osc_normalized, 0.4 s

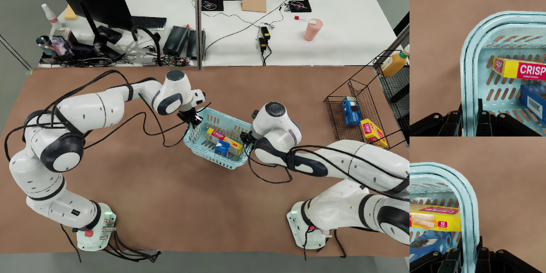R 285 -234 228, 2 9 -100, -46 -88 -9, 19. L 408 42 223, -8 -14 -99, -42 -89 16, 19. Camera -157 -12 1258, 44 -1 -90, -1 -100 0

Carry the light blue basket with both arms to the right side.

[-0.001, -0.010, -0.240, 0.003, 0.003, 0.000, 1.00, 0.000, -0.011, -0.247, -0.002, 0.005, -0.001, 1.00]
